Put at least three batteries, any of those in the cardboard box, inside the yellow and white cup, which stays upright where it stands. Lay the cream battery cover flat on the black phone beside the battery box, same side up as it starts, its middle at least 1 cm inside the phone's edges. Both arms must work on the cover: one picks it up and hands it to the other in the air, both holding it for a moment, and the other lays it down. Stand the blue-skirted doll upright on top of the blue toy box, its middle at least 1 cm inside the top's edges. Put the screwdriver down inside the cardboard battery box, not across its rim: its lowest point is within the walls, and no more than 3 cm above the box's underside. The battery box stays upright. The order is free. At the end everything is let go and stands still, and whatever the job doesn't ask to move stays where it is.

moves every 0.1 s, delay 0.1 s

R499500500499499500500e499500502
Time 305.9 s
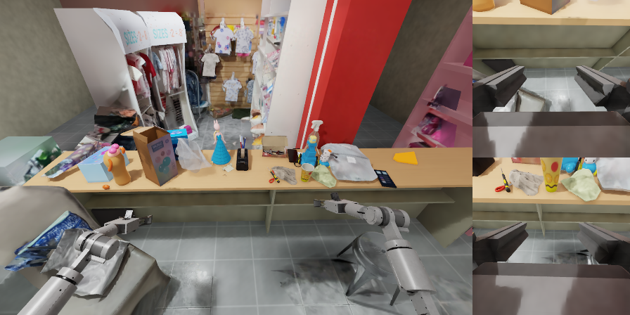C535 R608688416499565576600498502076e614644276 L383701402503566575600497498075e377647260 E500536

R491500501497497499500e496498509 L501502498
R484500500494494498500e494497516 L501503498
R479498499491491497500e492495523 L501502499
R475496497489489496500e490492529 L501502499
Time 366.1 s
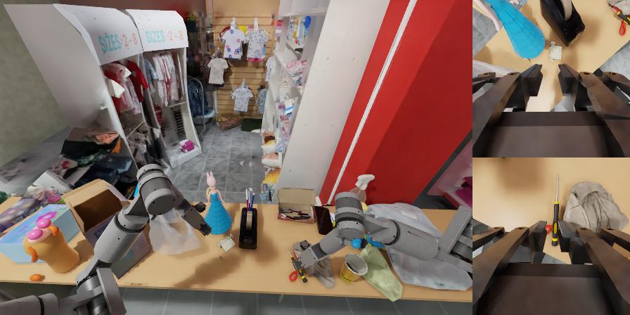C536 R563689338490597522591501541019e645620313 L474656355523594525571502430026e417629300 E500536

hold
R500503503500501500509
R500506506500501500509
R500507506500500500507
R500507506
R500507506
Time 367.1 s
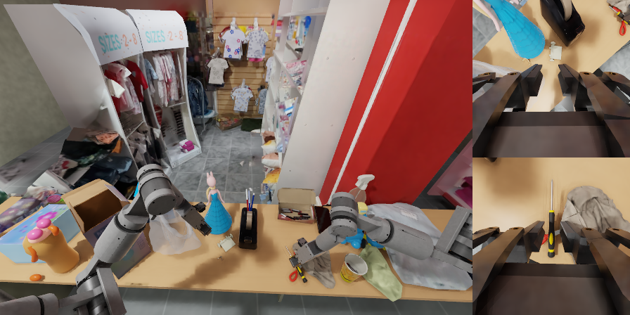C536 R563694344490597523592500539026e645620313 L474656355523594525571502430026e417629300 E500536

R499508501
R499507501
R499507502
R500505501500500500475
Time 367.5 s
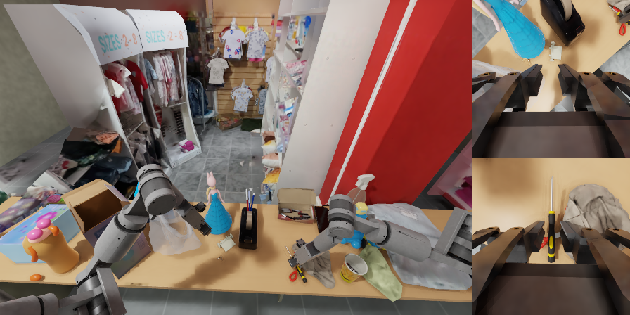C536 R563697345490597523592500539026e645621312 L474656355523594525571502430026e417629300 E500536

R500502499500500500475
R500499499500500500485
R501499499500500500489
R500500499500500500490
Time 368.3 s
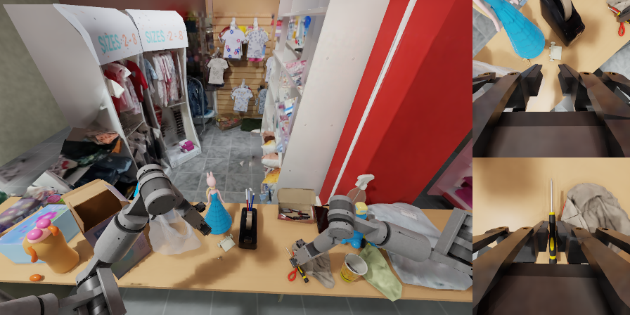C536 R563696344490597523592500540012e644620312 L474656355523594525571502430026e417629300 E500536

R500464500
R500458501
R500456501
R500474501
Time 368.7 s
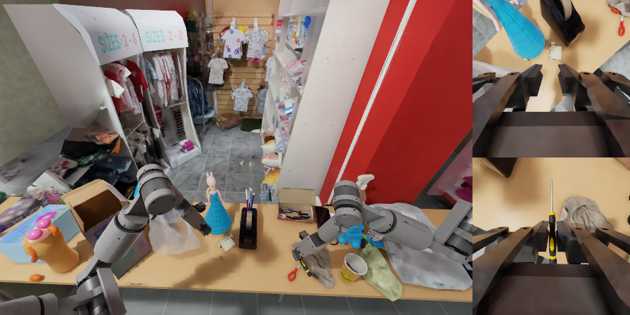C536 R563681344490597523592500539012e643617317 L474656355523594525571502430026e417629300 E500536

R500494500e497502499
Re498504497
hold
hold
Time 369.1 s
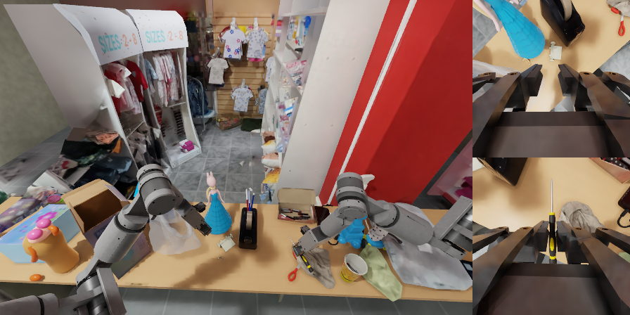C536 R562676345490597523592500539012e641616319 L474656355523594525571502430026e417629300 E500536

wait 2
R500500501e499500500
R500500504501499499490e499500500
R498500508501496499490e498501500
R497500513501494500490e499501499
R497501517502493499490e499501499
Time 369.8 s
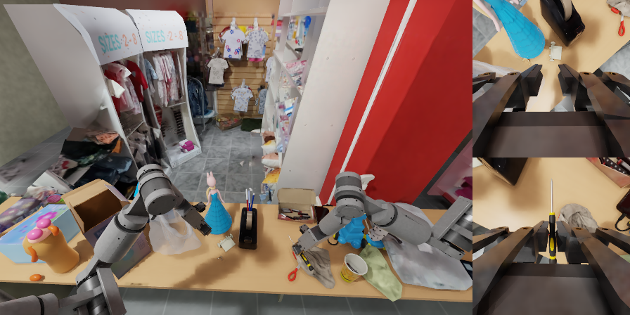C536 R562676347490597524590499544012e641616319 L474656355523594525571502430026e417629300 E500536

R497501520503492499490e497501500
R497500523503491499490e498501500
R498501527503490498490e496501500
R498502529504489497490e496501500
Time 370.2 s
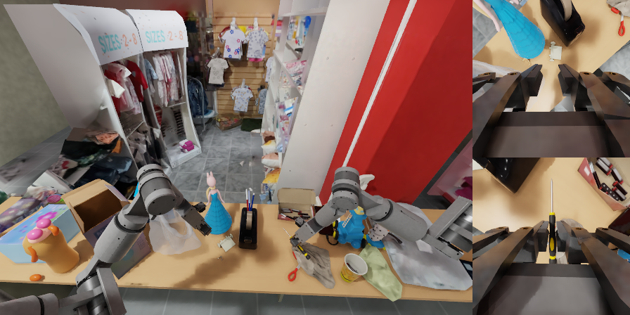C536 R561677356489596526583495556012e640616319 L474656355523594525571502430026e417629300 E500536

R499502530504488497490e496501500
R501502531504487497490e497502499
R503502533505486496490e496502499
R505503532505486495490e496501500
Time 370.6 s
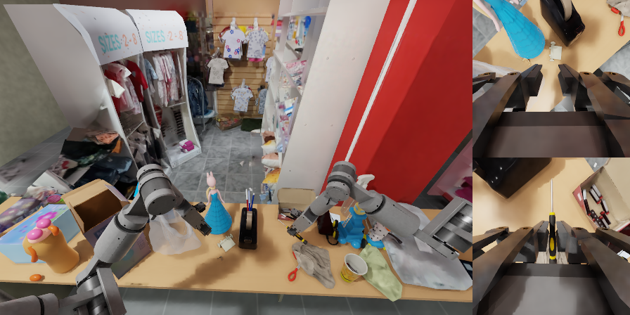C536 R561677370488595530569486571012e638617319 L474656355523594525571502430026e417629300 E500536

R507504532504487495490e496501500
R508505532504486494490e495501500
R510505530505486494490e496501500
R511505529504487494490e496501499
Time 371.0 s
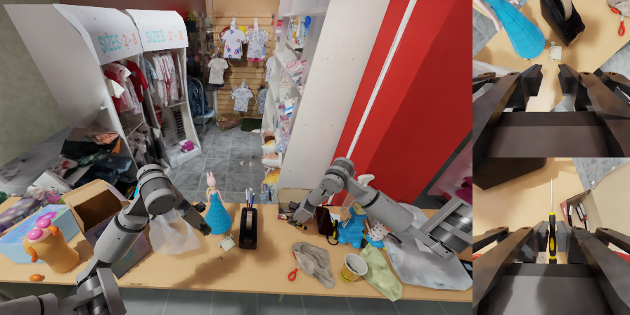C536 R563679384489593534550476583012e636617319 L474656355523594525571502430026e417629300 E500536

R512507528503487493490e495501500
R512507526503487493490e495501500
R513506523503488493490e497501499
R513506520503490494490e497501499
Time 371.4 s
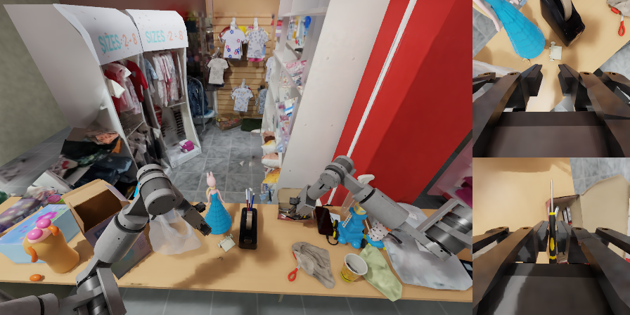C536 R569682395492593537528467590012e635618319 L474656355523594525571502430026e417629300 E500536

R512506518502490494490e498501499
R511506515502491494490e498501500
R510506512502493496490e499501499
R508504509501494497490e499501499
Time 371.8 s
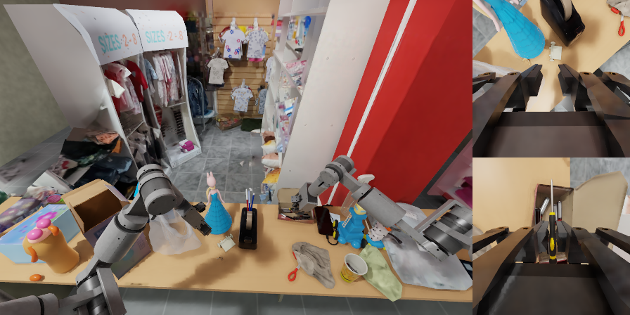C536 R573684403494592539512462592012e633618319 L474656355523594525571502430026e417629300 E500536

R506503506500496497490e498500500
R504502504e498500500
R502501501e500500499
hold
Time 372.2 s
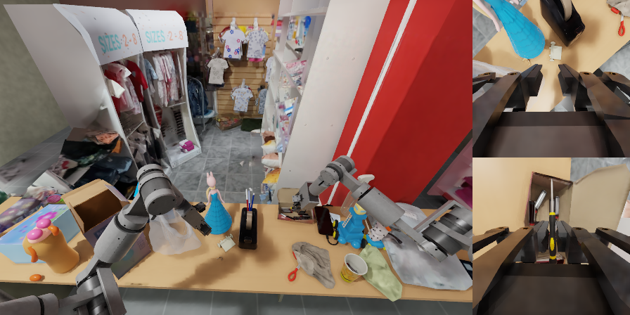C536 R575686405495592539506461592012e633618319 L474656355523594525571502430026e417629300 E500536

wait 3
R501506501
R502512501
R502513501
R502514500500501500490
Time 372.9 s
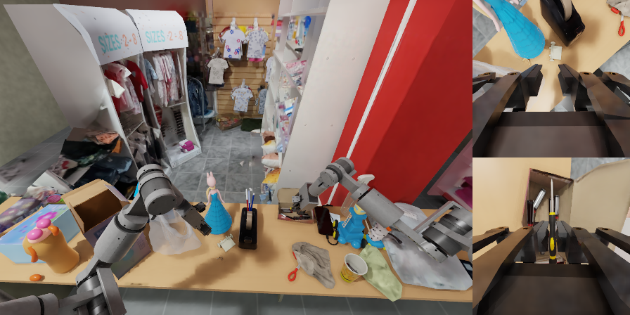C536 R576688406495592539506461592012e633619319 L474656355523594525571502430026e417629300 E500536

R502514500
R502514500500501499490
R501510500
R500506499
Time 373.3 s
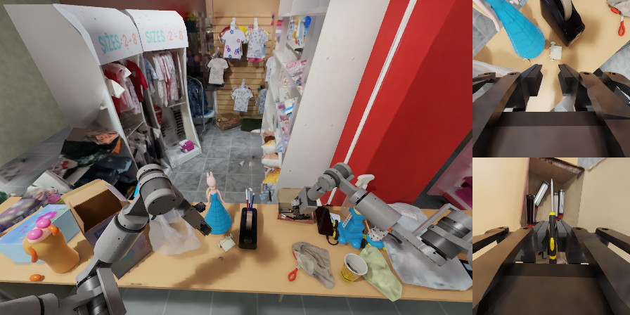C536 R576694406496592539507461592012e632620317 L474656355523594525571502430026e417629300 E500536

R500503500500500501514
R501501500500500500510
R501500500501501500508
hold
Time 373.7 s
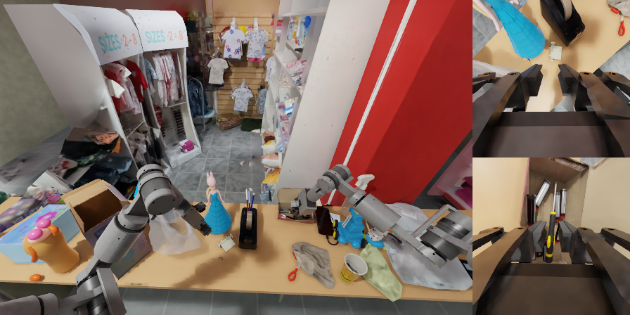C536 R576695406496592540507461592020e632621317 L474656355523594525571502430026e417629300 E500536

hold
hold
R501488494
R502475489
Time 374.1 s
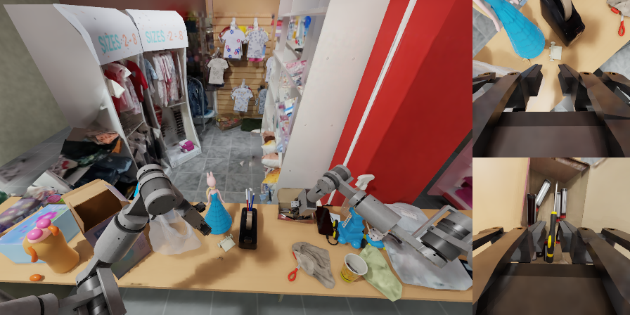C536 R576695405496592540507460591020e632621317 L474656355523594525571502430026e417629300 E500536

R502463493500500500509
R501454497500500500509
R501450500500500500507
R501449501
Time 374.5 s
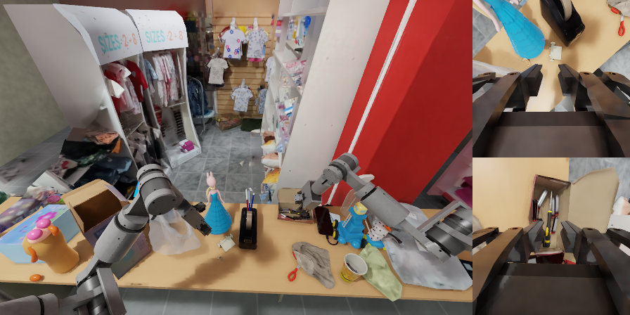C536 R576679402496592540507461592028e634618319 L474656355523594525571502430026e417629300 E500536

R501470501
R501492500
hold
hold
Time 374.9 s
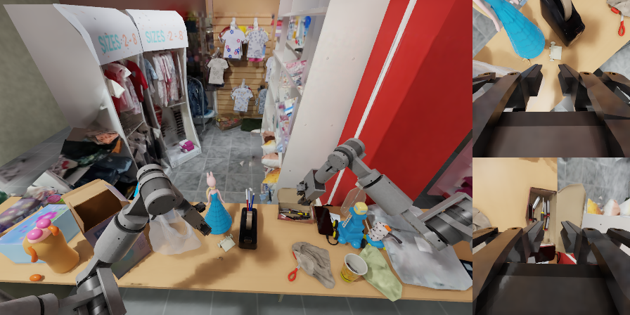C536 R576667403496591540507460591028e634613323 L474656355523594525571502430026e416629300 E500536

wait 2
L503507502499502500500e498501500
L510525507499507501500e494502500
L516547511499511503500e489504499
L515563512498513503500e487504499
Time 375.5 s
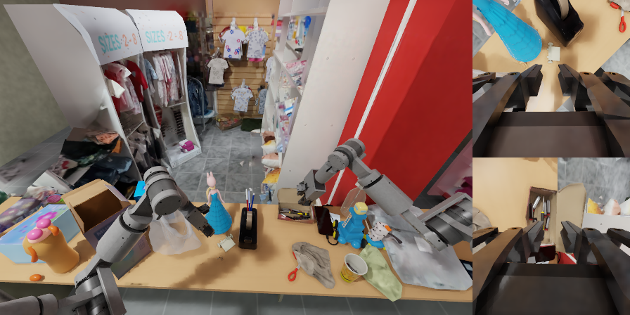C536 R576668403496591540507460591028e634614323 L478663357524595523566502424026e415629300 E500536

L509569511497513503500e486504498
L502561508497510502500e489503499
L499540504498506501500e492502499
L499516501e497501500
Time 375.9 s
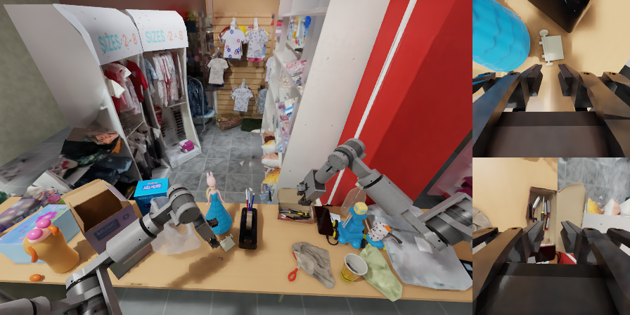C536 R576668403496591540507460591028e634614323 L481689361523596515552501414026e410631299 E500536

L501503500
hold
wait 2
L502504502
L504508503
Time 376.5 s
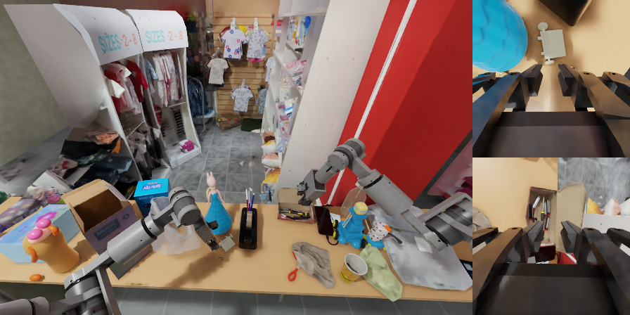C536 R576668403496591540507460591028e634614323 L481691361523596514551501414026e409631299 E500536

L505508503501499500500
L505508503e493496509
L505508503e490494513
L503508503
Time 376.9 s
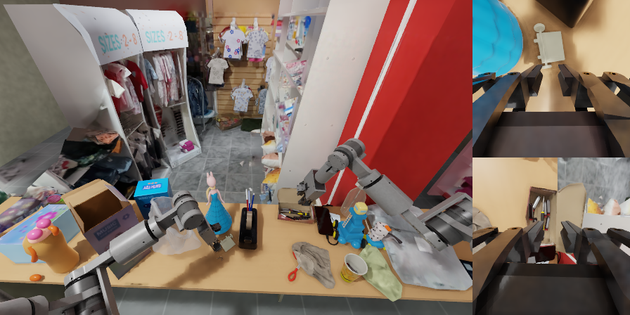C536 R576668403496591540507460591028e634614323 L483695362523596515551501414026e409631300 E500536

L502508502
L502508501
L502507501e494496508
L502506501e493495509
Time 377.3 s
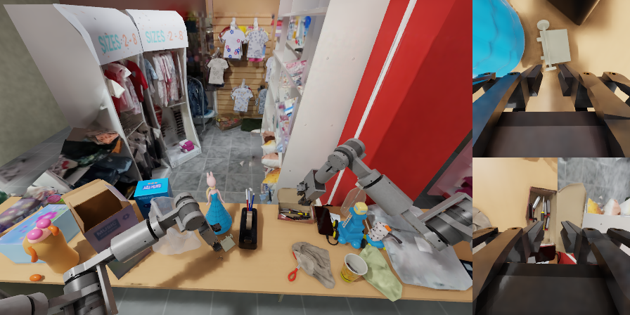C536 R576668403496591540507460591028e634614323 L484698363523596515551501414026e407630302 E500536

L499503502500500500474
L499500501500500500474
L500500500500500500483
L501500500500500500489
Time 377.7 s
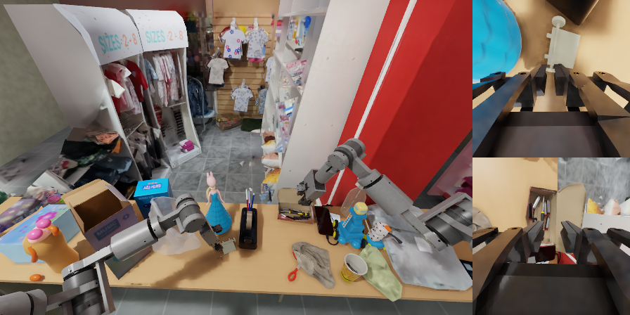C536 R576668403496591540507460591028e634614323 L484699363523596515551501414012e406629303 E500536

L501500500500500500489
L500500500500500500489
L500490498
L500481497
L500469494
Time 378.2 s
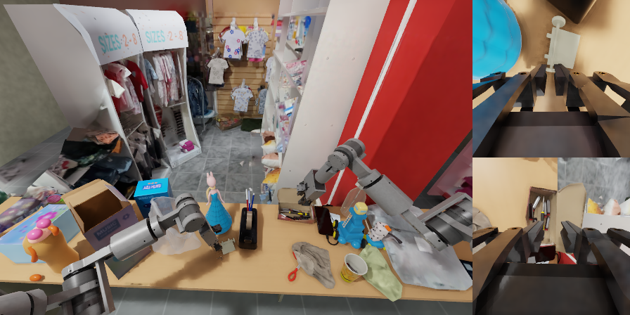C536 R576668403496591540507460591028e634614323 L484697363522596515551501414012e405628304 E500536

L500460492e497491514
L500455491e498489517
L500456491
L501474495
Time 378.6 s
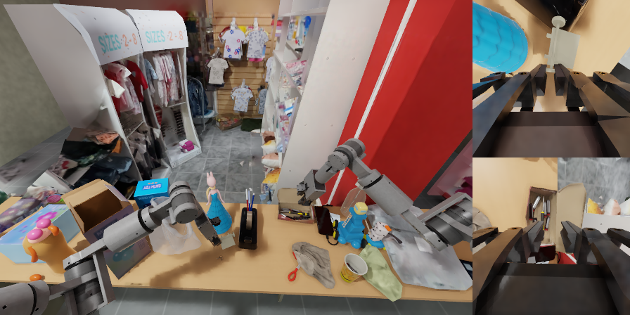C536 R576668403496591540507460591028e634614323 L483680359522596515552501414012e405626308 E500536

L501493500
hold
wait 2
L506499498499502501490e505496505
L521496492496506502490e517484515
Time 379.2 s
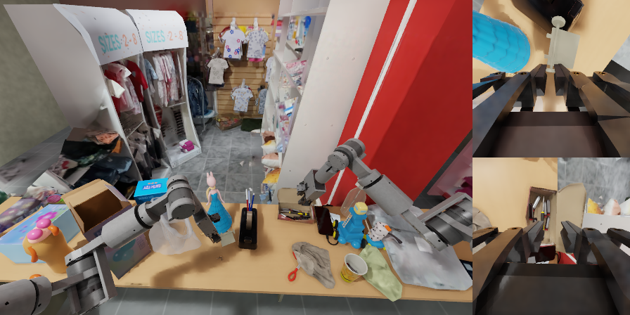C536 R576668403496591540507460591028e634614323 L484676359522596515551501414012e407623311 E500536

L537489487494511504490e531470527
L544483485493514506490e541456533
L543476485493514508490e547445533
L535470489494511508490e546441528
